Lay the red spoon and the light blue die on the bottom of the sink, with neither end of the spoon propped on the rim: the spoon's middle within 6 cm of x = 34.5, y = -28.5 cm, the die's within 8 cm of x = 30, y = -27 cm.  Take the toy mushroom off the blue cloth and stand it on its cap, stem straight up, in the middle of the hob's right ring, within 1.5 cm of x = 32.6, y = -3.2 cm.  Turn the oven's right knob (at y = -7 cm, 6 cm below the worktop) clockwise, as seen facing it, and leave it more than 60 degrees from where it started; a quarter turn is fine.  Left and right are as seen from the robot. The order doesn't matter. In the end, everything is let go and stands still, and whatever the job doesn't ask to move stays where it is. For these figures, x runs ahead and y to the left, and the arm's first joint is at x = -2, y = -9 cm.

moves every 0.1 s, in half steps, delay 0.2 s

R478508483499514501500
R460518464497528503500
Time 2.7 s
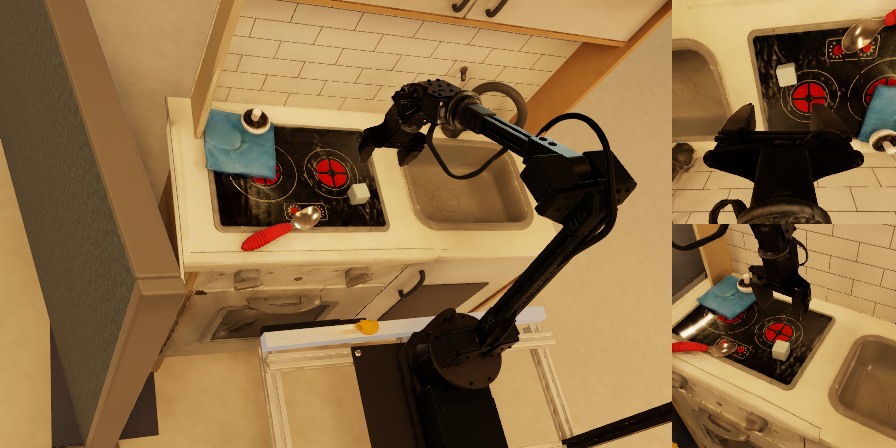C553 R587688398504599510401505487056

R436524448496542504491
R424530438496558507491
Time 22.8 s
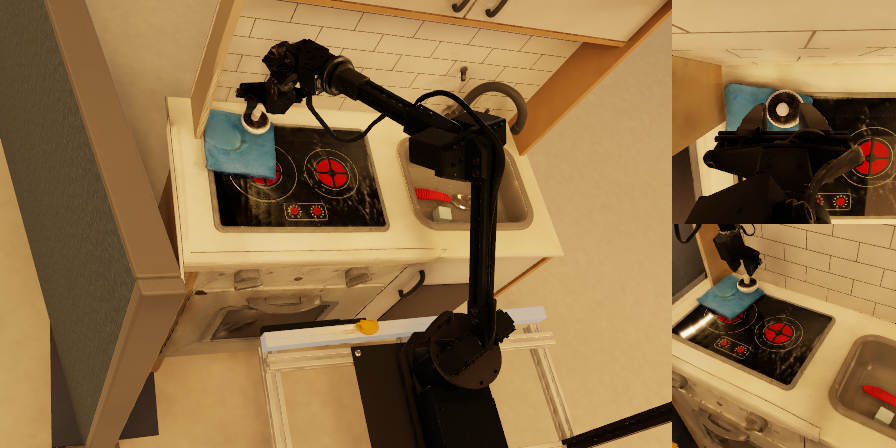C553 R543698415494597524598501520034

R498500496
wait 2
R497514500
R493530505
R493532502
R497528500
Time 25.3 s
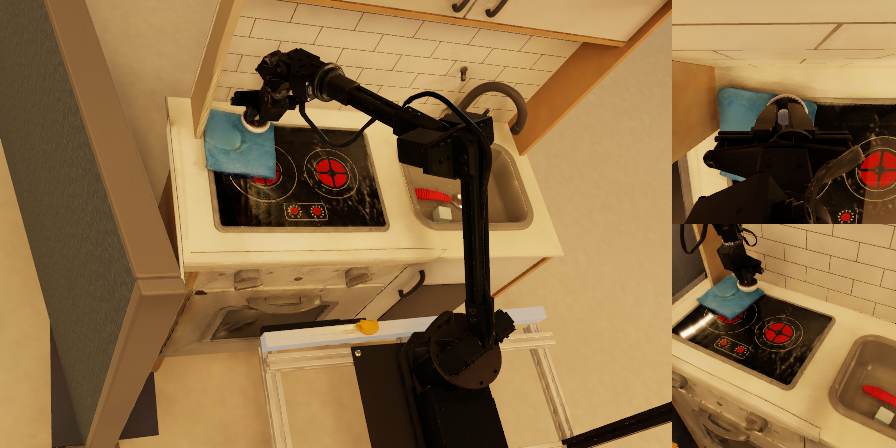C553 R543704415495597523598500521013

R597470466
R614486468504504501490
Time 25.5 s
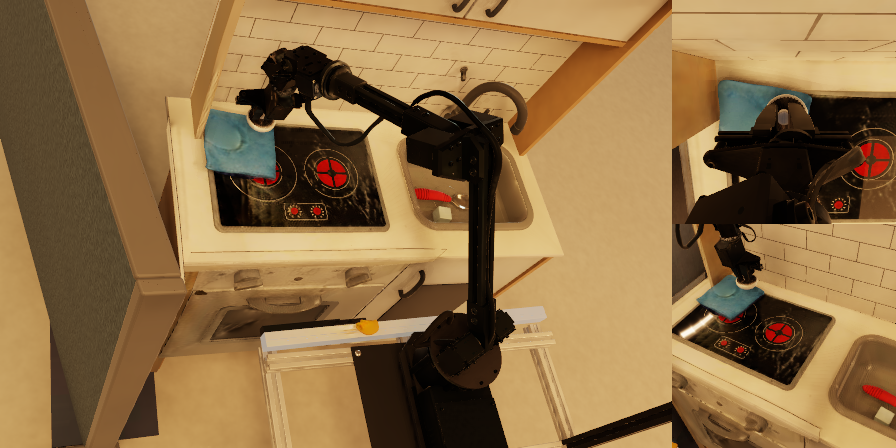C553 R547700411495597523597499523013

R620498468501508501490
R613504467501508501490
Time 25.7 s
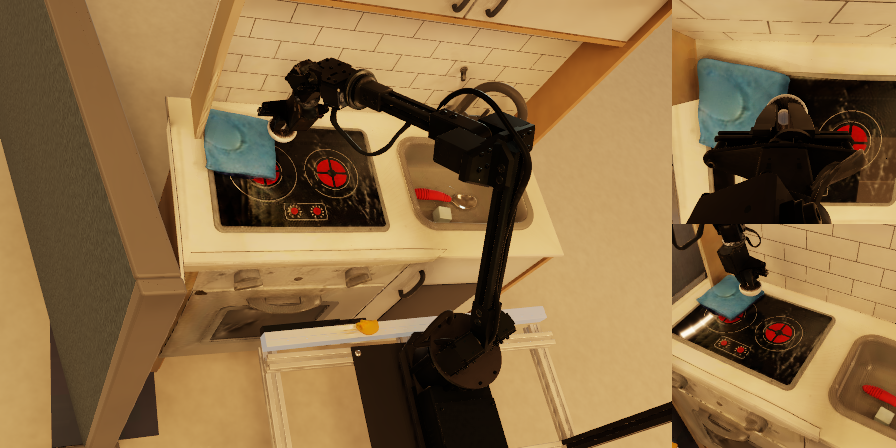C553 R555699409495597524597499524013

R581514478501506501490
R550522486
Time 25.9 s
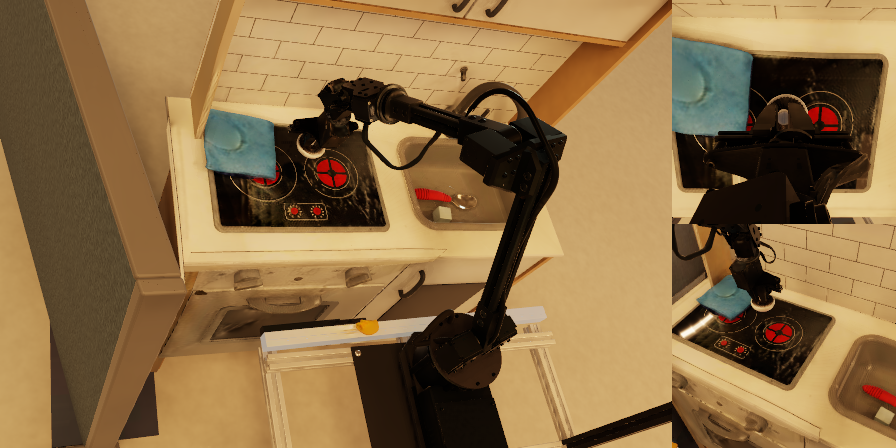C553 R569701404496597524597499522013

R522520496
R510520498
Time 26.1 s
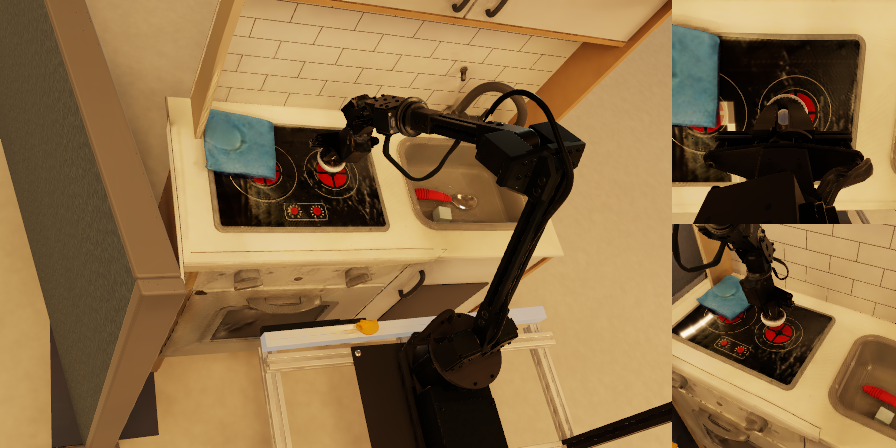C553 R574702403496597524598499522013

R503510503501504501516
R503508500499502501516
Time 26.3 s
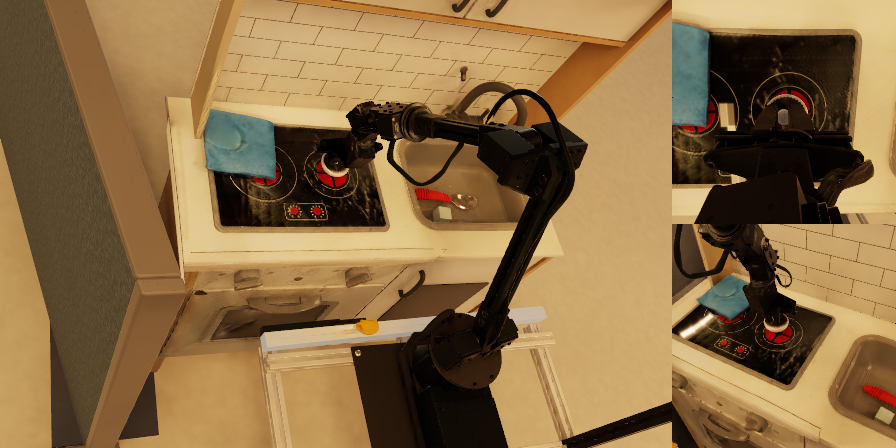C553 R575704403495597526598499521013

R504502498499502501512
R504502498
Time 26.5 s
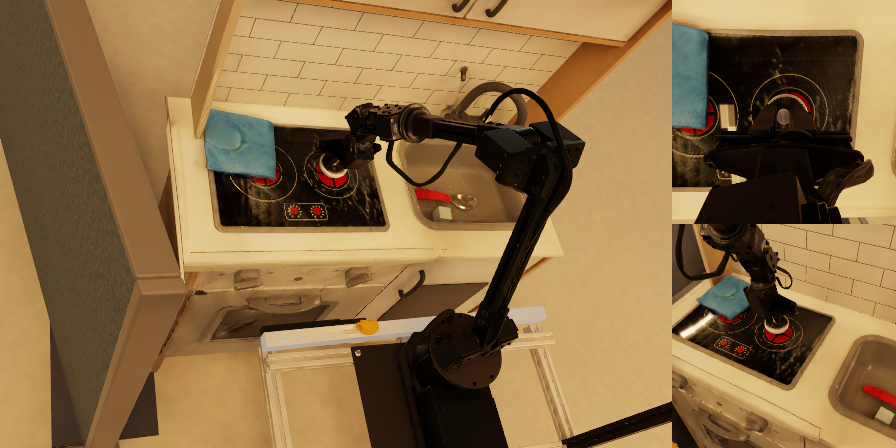C553 R575705403495597526598499521020

R504502498
R504502498
